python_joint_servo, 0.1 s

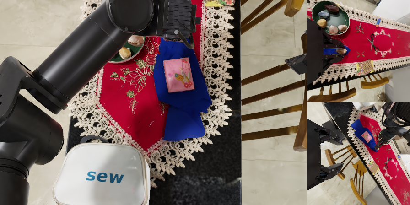R joints -109 -62 94 -106 -64 71 37, 492 -259 152, 20 27 -94, 82 -58 0, 75. L joints -72 8 -61 -59 116 49 72, 610 -10 44, 42 -3 -91, -7 -100 0, 21. Camera 158 17 846, 30 3 -95, 3 -100 -2
right.servo_j([-1.900, -1.082, 1.647, -1.844, -1.118, 1.238, 0.649])
right.gripper.move(0.075)
left.servo_j([-1.260, 0.131, -1.068, -1.027, 2.028, 0.851, 1.252])
left.gripper.move(0.021)

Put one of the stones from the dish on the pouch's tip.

left.servo_j([-1.286, 0.148, -1.150, -1.030, 2.067, 0.804, 1.216])
left.gripper.move(0.010)
